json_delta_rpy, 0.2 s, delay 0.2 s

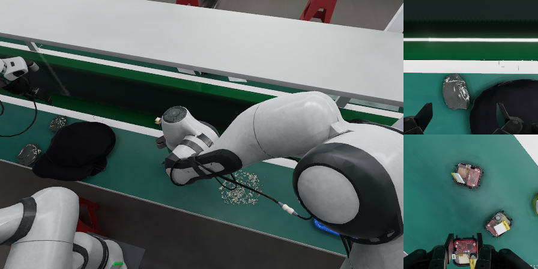R 373 123 64, 0 -3 -100, 74 -67 2, 36. L 473 787 192, 29 0 -96, 0 -100 0, 89. Camera 13 -42 869, 56 15 -81, 26 -97 0

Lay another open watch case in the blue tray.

{"right": {"position": {"x": 4.4, "y": -29.0, "z": 0.2}, "rotation": {"roll": 0.2, "pitch": -0.2, "yaw": 2.0}, "grip": 0.00}, "left": {"grip": 1.00}}
